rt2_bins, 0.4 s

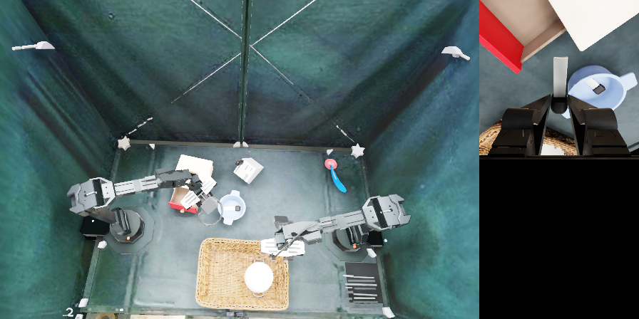R -118 -156 134, -22 0 -97, 0 100 0, 30. L 90 134 114, -14 -28 -95, 70 -71 11, 19. Camera -281 14 1317, 43 -1 -90, 4 -100 2

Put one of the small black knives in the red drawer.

0 128 128 128 128 128 128 118 134 155 128 121 124 184 255
